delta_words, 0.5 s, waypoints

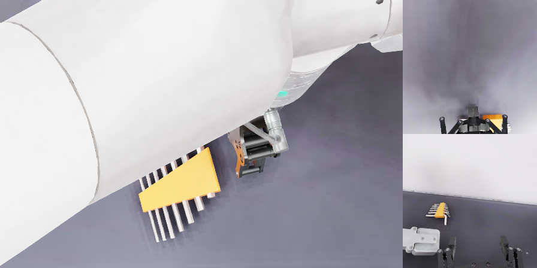R 221 560 157, -14 58 80, 99 1 17, 70. L -21 702 120, -19 98 -7, 26 -1 -96, 0. Camera 718, -6 99 15, 100 6 0

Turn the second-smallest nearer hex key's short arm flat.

L left 13 up 2 away 3 tipaway 1 tipleft 1
